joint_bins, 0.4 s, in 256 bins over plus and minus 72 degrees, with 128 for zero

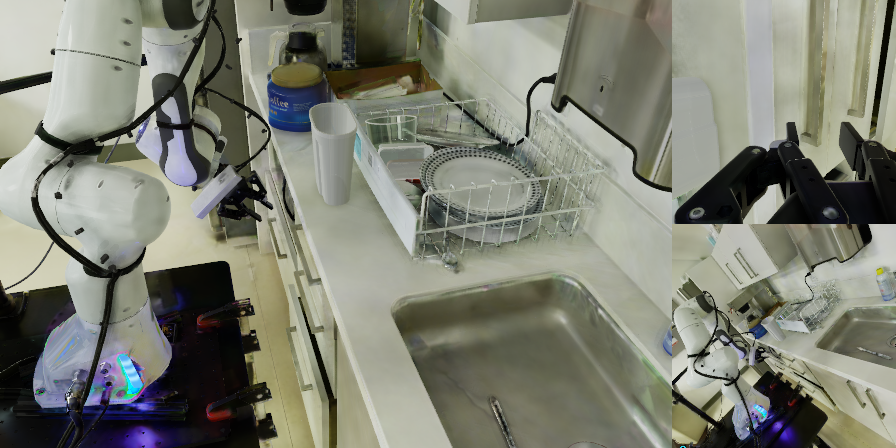R joints 58 31 8 -131 -95 137 63, 303 424 1, 69 -3 -73, -73 2 -69, 39. Camera 157 -775 848, 21 77 -60, 96 -26 0

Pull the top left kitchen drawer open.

135 145 125 136 120 114 143 111
